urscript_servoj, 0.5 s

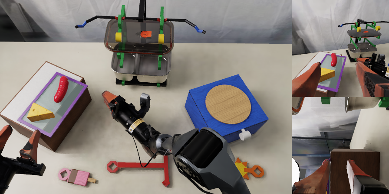R joints 47 131 -62 3 -65 91, 399 105 125, 72 69 0, 0 0 -100, 31. L joints -12 18 -28 10 26 -10, 193 255 319, 97 -18 -18, -19 -98 -2, 59. Camera -20 -20 849, 50 0 -86, 1 -100 0
servoj([0.8142, 2.2942, -1.0891, 0.0595, -1.1377, 1.5821]) # right
rq_move(179) # right
servoj([-0.2091, 0.3120, -0.4887, 0.1690, 0.4504, -0.1708]) # left
rq_move(111) # left

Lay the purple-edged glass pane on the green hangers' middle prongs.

servoj([0.8544, 2.2417, -1.0887, -0.1589, -1.0929, 1.6844]) # right
rq_move(181) # right
rq_move(108) # left
